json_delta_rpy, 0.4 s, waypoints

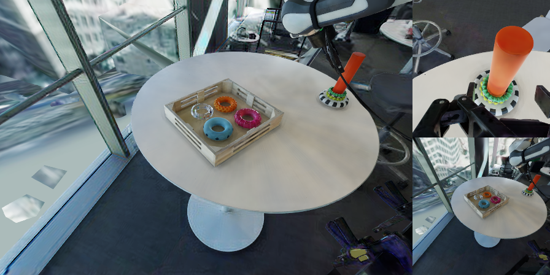R 649 -217 141, -48 -52 -71, -73 68 0, 78. Camera 290 524 479, 60 -34 -73, -48 -88 1

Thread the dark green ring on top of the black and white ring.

{"arm": {"position": {"x": 1.0, "y": 0.3, "z": 1.2}, "rotation": {"roll": 0.2, "pitch": -0.1, "yaw": 0.1}, "grip": 0.90}}
